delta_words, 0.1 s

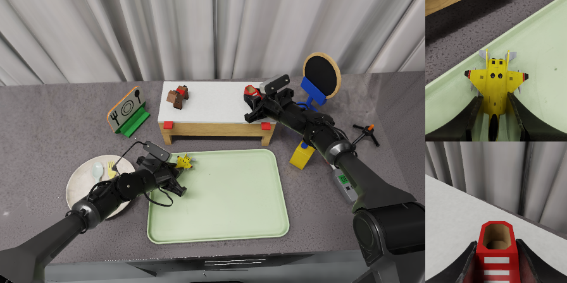R 109 564 504, -57 32 76, 80 1 60, 30. L -109 682 325, 42 72 56, 80 0 -60, 18. Camera 722, -1 85 53, 100 1 0

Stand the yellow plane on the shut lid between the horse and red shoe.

R left 2 down 5 near 2 ccw 1 close 6 L left 1 up 13 away 3 tipaway 1 close 5
